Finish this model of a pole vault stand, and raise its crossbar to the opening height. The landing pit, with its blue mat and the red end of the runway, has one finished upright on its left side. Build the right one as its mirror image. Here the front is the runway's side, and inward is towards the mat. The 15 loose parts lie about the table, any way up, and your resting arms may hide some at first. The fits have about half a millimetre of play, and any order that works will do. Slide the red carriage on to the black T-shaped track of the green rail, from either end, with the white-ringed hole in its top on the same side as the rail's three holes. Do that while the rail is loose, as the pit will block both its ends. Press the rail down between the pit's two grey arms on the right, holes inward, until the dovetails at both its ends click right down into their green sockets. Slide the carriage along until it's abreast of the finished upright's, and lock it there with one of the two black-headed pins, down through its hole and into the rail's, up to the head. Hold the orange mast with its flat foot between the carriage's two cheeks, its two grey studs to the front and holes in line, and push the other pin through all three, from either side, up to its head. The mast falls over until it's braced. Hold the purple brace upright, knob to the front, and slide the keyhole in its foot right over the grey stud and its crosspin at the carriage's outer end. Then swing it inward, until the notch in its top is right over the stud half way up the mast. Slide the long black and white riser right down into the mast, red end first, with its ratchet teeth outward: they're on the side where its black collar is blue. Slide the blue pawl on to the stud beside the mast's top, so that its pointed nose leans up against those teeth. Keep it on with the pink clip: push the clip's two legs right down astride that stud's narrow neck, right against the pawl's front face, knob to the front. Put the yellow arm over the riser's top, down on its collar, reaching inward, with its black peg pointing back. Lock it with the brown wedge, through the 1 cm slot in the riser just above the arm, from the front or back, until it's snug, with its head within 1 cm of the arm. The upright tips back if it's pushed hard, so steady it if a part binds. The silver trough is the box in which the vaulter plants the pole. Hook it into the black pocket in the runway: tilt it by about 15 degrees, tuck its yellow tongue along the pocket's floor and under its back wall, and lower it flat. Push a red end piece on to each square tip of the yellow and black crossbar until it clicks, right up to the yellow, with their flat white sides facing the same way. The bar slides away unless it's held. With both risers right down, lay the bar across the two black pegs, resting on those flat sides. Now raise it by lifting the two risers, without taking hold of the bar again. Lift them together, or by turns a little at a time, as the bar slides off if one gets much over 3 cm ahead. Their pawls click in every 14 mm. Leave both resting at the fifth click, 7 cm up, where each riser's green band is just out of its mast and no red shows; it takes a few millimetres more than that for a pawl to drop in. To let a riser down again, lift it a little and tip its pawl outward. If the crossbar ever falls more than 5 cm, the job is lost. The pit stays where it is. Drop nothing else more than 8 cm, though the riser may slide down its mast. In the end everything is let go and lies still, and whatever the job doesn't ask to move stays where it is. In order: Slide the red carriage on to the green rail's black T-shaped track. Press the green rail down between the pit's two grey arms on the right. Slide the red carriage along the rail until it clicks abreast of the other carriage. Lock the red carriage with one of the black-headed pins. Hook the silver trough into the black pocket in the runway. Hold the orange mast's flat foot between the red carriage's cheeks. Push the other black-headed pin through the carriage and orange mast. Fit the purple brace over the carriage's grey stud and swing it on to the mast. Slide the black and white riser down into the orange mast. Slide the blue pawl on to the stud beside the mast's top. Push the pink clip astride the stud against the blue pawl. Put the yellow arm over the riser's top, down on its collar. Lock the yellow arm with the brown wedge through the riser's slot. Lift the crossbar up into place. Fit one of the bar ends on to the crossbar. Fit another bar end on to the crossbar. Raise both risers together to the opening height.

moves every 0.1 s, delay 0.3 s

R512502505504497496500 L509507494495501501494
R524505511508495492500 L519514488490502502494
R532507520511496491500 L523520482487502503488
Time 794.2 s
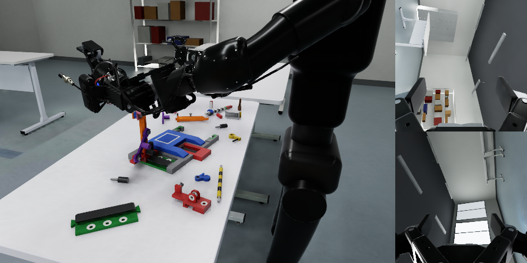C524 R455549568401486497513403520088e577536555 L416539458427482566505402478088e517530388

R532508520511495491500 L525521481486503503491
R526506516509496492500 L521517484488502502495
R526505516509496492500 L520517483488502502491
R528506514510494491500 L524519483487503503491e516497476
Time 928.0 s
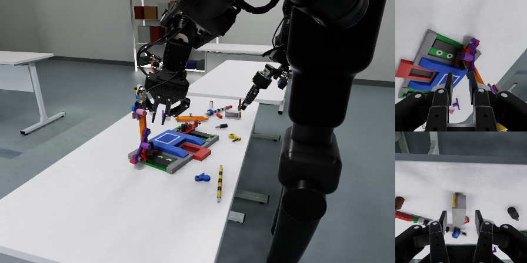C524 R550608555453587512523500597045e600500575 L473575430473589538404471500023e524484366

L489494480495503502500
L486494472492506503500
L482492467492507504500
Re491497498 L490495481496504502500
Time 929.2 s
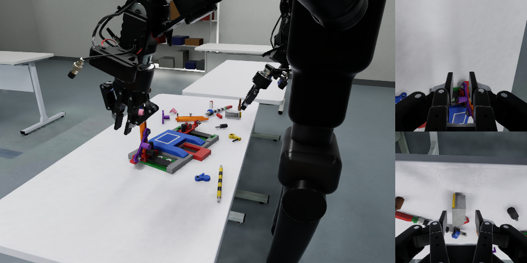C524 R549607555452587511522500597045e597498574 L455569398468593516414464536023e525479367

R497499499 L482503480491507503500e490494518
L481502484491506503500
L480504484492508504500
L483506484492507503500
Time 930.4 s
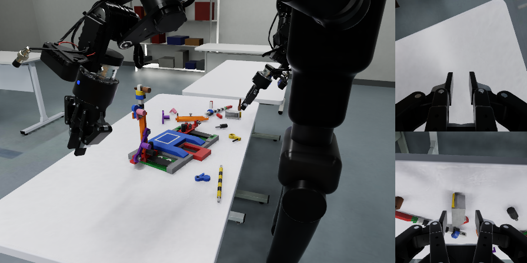C524 R549607554452587511522500598045e592496573 L437573381459591498430470565023e516481381

Re490497496 L494504497498502501500e494502511
R497499498 L496502498498502500500
L498501499
hold
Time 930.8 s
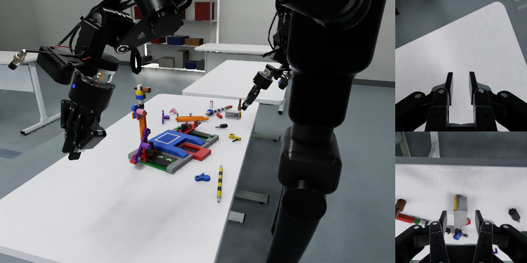C524 R549607555452587511522500598045e591496572 L434574380457590497433471568023e514482383

hold
hold
hold
hold
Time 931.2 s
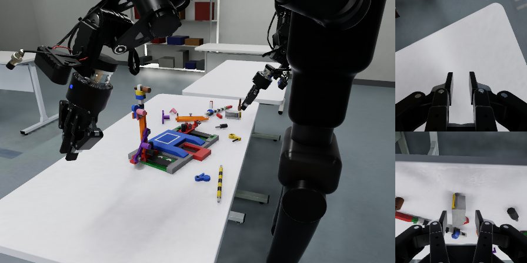C524 R549607554452587511522500597045e590496572 L434574380457590497433471569023e513483384

hold
R499502501
R497505501
R498505502
R497505501
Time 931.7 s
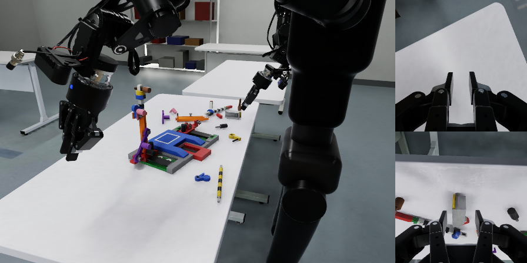C524 R549608554452587511522500598045e590496572 L434575380458590496433472569023e513483384

R497506501
R497505500e490503496
R498505501e489503496
R495505501
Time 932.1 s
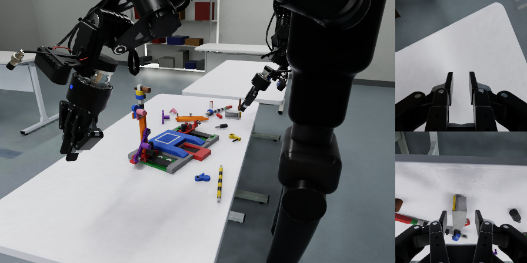C524 R547610555452587511522500598045e588497571 L434575380458590496433472569023e513483384

R496504501
R497505501
R497506501
R498505501
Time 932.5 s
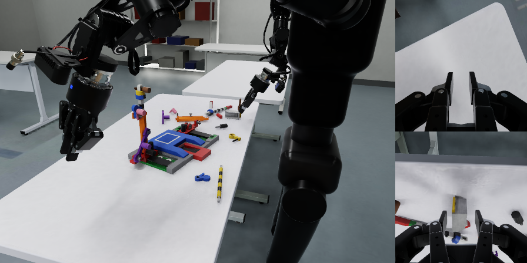C524 R547612555452587511522500598045e585498570 L434575380458590496433472569023e513483384

R497505501
R496506501501501501500e492505496
R498505501e491504496
R499506500
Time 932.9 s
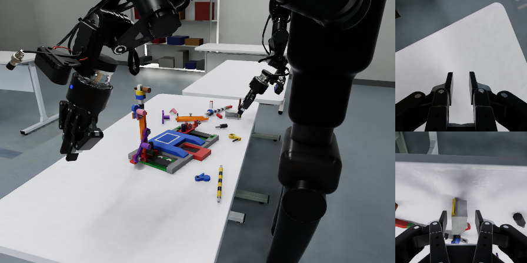C524 R545613556452587511522500597045e584500570 L434575380458590496433472569023e513483384

R497507501
R497505501
R499502500
hold
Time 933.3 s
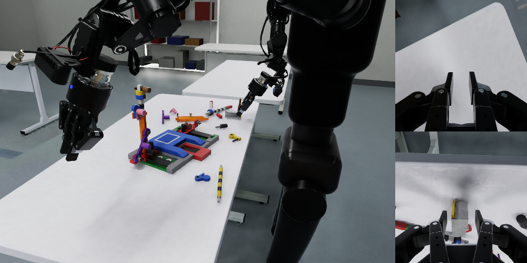C524 R544616556451587512523499597045e582502569 L434575380458590496433472569023e513483384

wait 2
R500504500
R500506500
R500507500
R500507500
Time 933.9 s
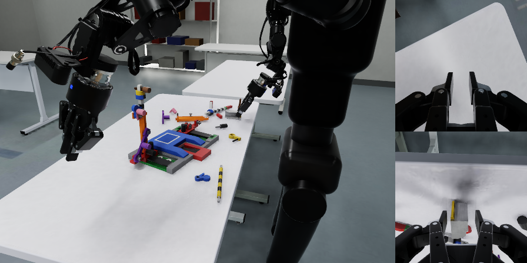C524 R544617556451587512523499597045e581503568 L434575380458590496433472569023e513483384

R500505500
R500503500
hold
R500502500
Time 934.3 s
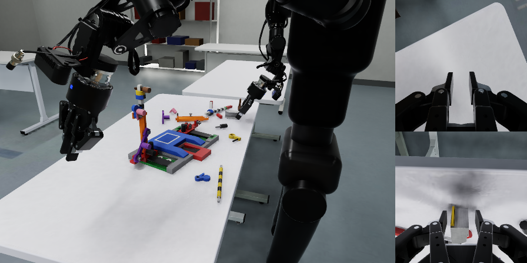C524 R544619556452587512523499597045e580505568 L434575380458590496433472569023e513483384

hold
R499501500
R499501500
R500502500
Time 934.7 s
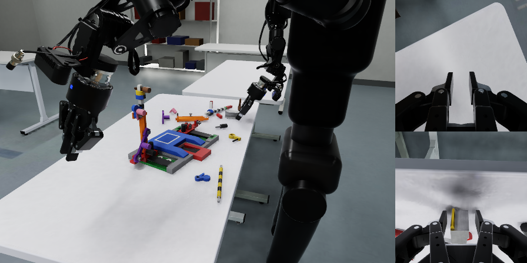C524 R544620556452587512523499597045e580506568 L434575380458590496433472569023e513483384

hold
R499501500
R500500500
R500500500
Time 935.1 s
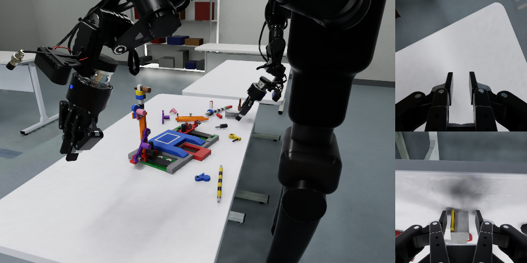C524 R544620556451587512523499597046e580506568 L434575380458590496433472569023e513483384

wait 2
R500498500
R500496500
R500495501
R500495502
R500494502
R499494502
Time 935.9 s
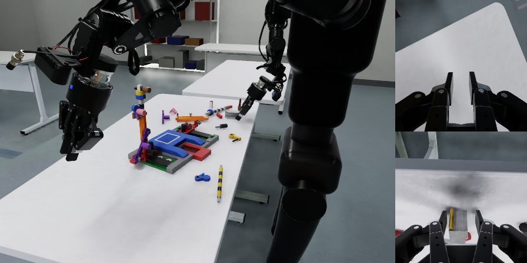C524 R544619556452587512523500597046e580505568 L434575380458590496433472569023e513483384

R499494502
R500494502
R500496502
R499498502
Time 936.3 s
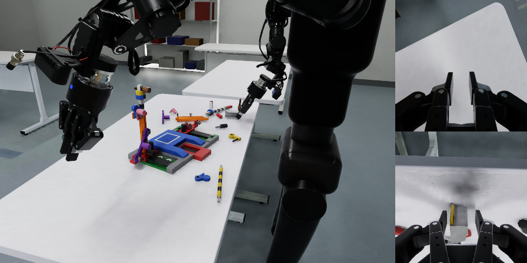C524 R544617556452587512523499597046e581504568 L434575380458590496433472569023e513483384

hold
hold
R500499501500500500460
R500499501500500500460
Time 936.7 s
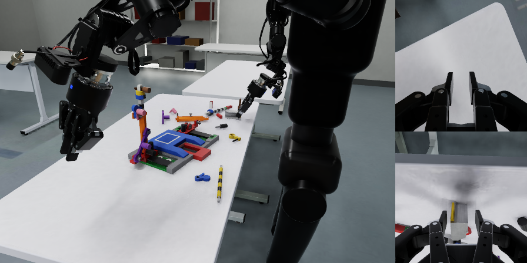C524 R544617556452587512523499597046e581503569 L434575380458590496433472569023e513483384

R500500501500500500468
R500500500500500500475
R500500500500500500475
R500500500500500500475
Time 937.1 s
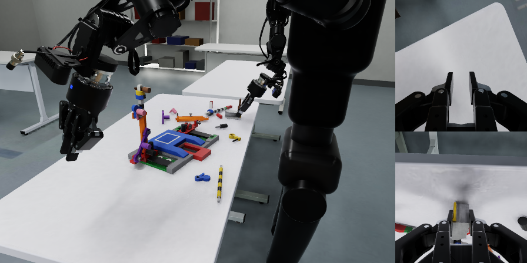C524 R544617556452587512523499597026e581502569 L434575380458590496433472569023e514483384

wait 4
R500487500 L510505508505500498507
R500473500 L519511515510501495507
R489470495500496504490 L524512521512500494515
R480473489501492507490 L524512522512499494511
R482480488501492506490 L520509521511500495506
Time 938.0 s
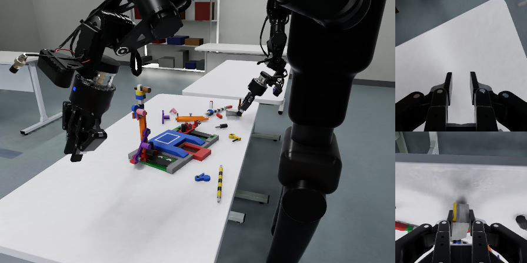C524 R545612556453587512523499597026e582499569 L438577383461592503433469567029e514483383

R482483486501491507490 L520508521511500495512
R479484483501490508490 L523508524512499494512
R481486483501490506490 L521508522511499495507
R480486483501489507490 L521506522511499495500
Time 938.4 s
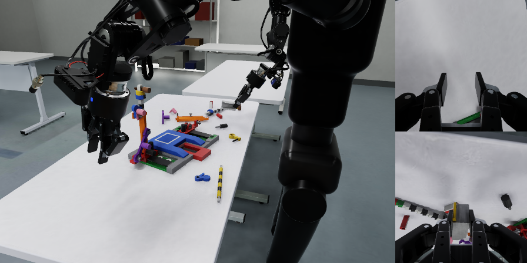C524 R538603551443582506511500599026e583493569 L447581392469593518430465562044e516482379

R479485481501488508490 L523505525512499494500
R481488483501490507490 L521504523511499494500
R480487483501490507490 L521503523511498494500
R478485481501488508490 L523502525512497494500
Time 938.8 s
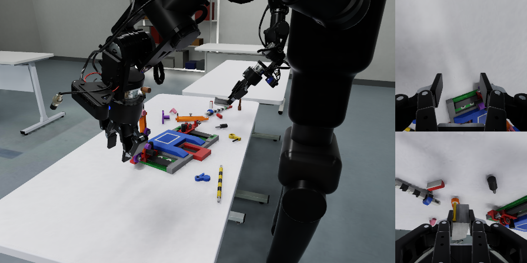C524 R530597544434576498495498600026e581491567 L456584402476591533426461555051e517483377

R479486483501489507490 L521502523510498494500
R479487483501490507490 L521500523510498494500
R477485480501488509490 L523498526512497493500
R480486482501490508490 L520498522510498494500
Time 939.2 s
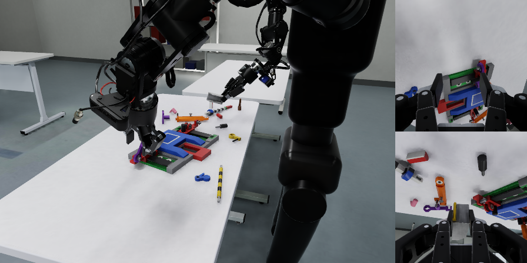C524 R522592537428569489480496598026e579491566 L465585412483587546421460546051e518484374

R480486483501490507490 L519497522510497494500
R477484480502487508490 L521495526512496493500
R480486483501490507490 L518496521510497494500
R479486482501490508490 L517495521510497494500
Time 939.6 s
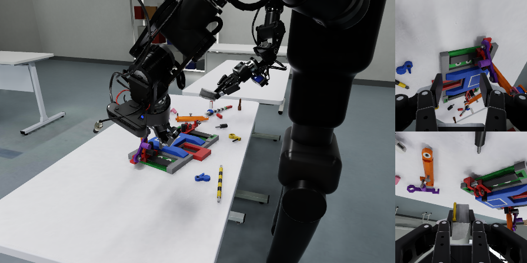C524 R514586530424561478466491594026e576490564 L474584422489580559415461537051e519485373

R476484479501487509490 L520492525512496493500
R481487483501490507490 L516494520509497494500
R481487484501490507490 L514493519509496494500
R478484479501487509490 L517490524511495493500
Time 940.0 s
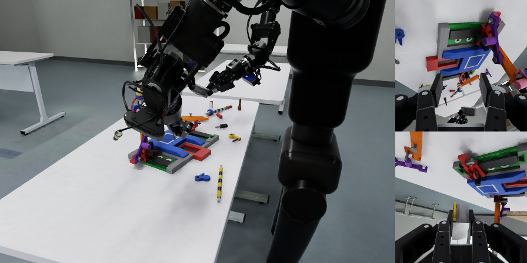C524 R505580522422553466452485587026e573490562 L482582432493571571410465527051e519486371

R481486483501490507490 L515492519509496494500
R482488483501490507490 L512492519509496493500
R477484479502488509490 L513489523511494492500
R481488483501490507490 L513492519509497494500
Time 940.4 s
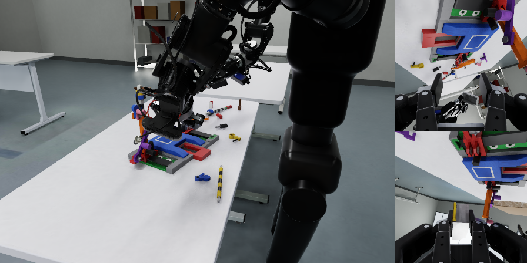C524 R498575516423545456442478579026e570490559 L488578440495561579406471517051e519488371

R482488482501490506490e495508498 L511491518509496493500
R479486480501488508490e494511497 L511489521510494492500
R483488485501491507490 L511491517508496494500
R484491485501491506490 L509490518509495492500e501510496
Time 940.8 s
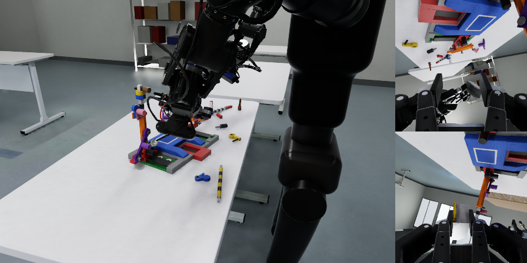C524 R490569509426538444433470568026e567492557 L492574448495550586402479506051e519490370

R480487480501488508490 L508487524512493490500e500513496
R486491487501493505490 L509487524512492489500
R496499494 L508487523512492489500
R500501498e503505504 L506486523512492489500
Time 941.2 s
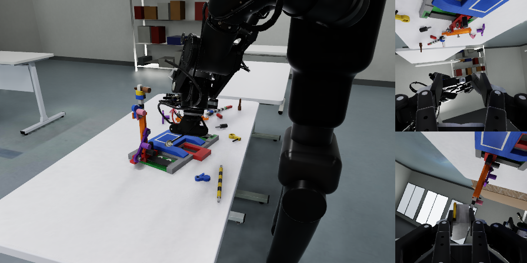C524 R482563502432531434427461556026e565495555 L496569457493537592401491496051e519493370

Re504505505 L504488522512492488500
R500500502 L502489521512492488500e499519500
L501490520511492488500e500521499
L498492518511491488500
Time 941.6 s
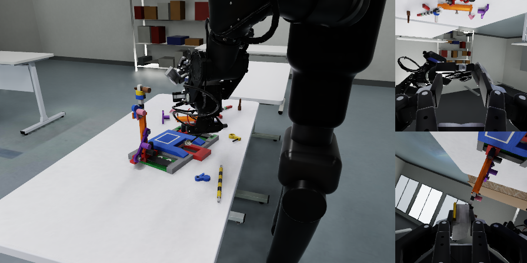C524 R481563501433531433426460555026e564497554 L497563466485522596402509483051e518499371

L497493518511491488500
L496494517510491487500
L495495517510492487500e502524502
L493496516510492488500e504528502
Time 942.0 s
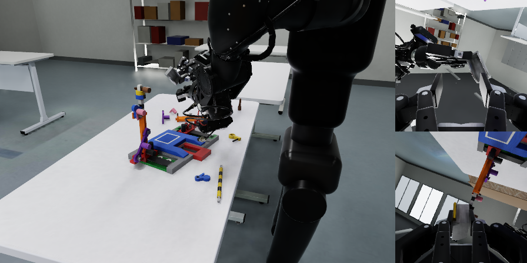C524 R481563501433531433427460555026e564497555 L496559474475509596408529473051e517507372

L490500514510490487500
L490502514509491488500
L491502512508493490500
L493501509506494492500e507522502
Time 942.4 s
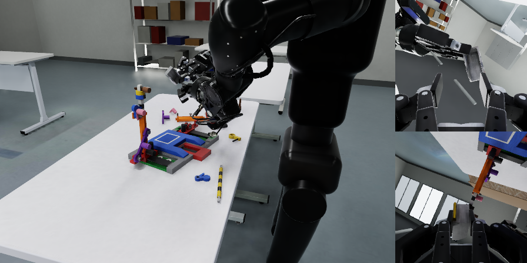C524 R481563501433531433427460555026e564497555 L492558480463501593420550468051e517516374

Re503504504 L495502507504496494500e508520500
Re503504504 L495505505503496495500
R500501502 L495504505503497496500
L496503505503497496500
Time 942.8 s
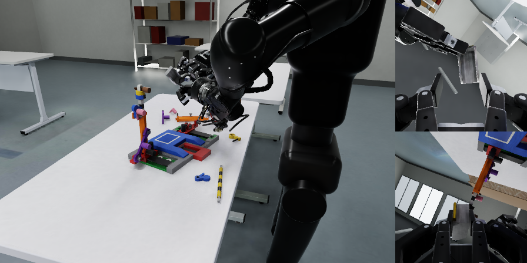C524 R481563500433531433426460555026e565497555 L489558484455498589429562466051e518524377

L496502505503497496500
L495503505503497496500e508515501
L496502503502498498500e509514498
L499502500
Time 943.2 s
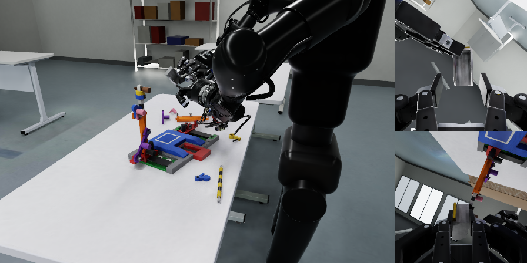C524 R481563501433531433427460555026e565498556 L487560486451497587435568466051e520528378

hold
hold
hold
hold
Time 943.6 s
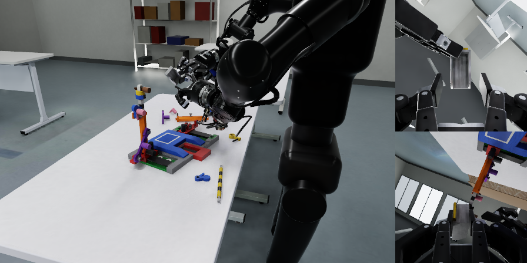C524 R481563501433531433427460555026e565498556 L486560487449496586436569466051e521531378

L498500503499501500500
L497499505
L495498505
L496499506499501499500
L495499506
L495498505e501503501
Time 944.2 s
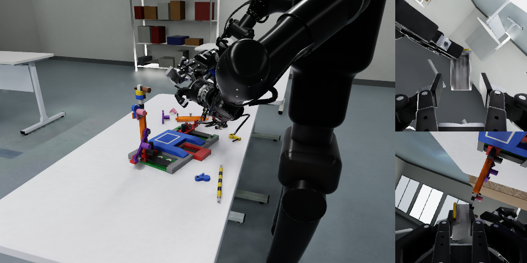C524 R481563501433531433427460555026e565498556 L485560489450497587436569466051e521531379

L495499505e502504501
L495500505499501500500
L496499505
L496498506
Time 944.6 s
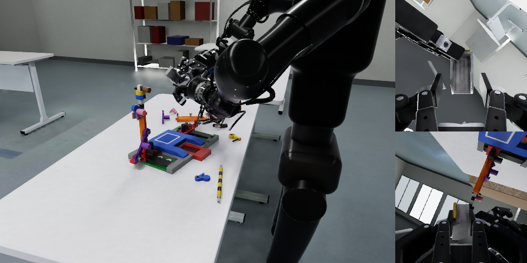C524 R481563501433531433427460555026e565498556 L484559491451498587436569466051e520531380

L496499507
L496499507
L496499507
L496500507
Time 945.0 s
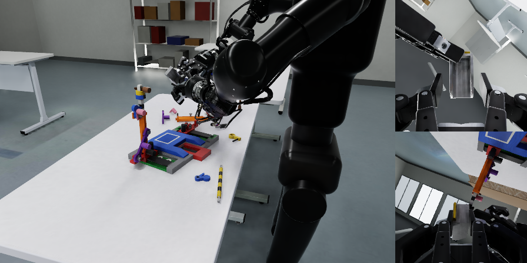C524 R481563501433531433427460555026e565498556 L482559493452498588436569466051e520532382

L495500506
L497500504
L499499502
hold
